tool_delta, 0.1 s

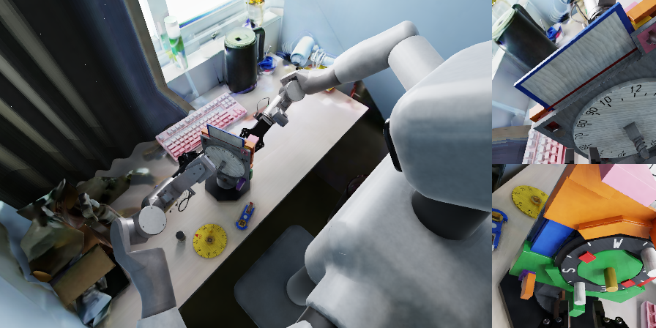R -10 690 469, -63 41 -66, -76 -49 42, 23. L -121 604 393, 38 35 86, 64 57 -52, 13. Camera 798, 0 85 52, 100 0 0

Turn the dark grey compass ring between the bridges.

R499500502500500500501 L500500500500500500501
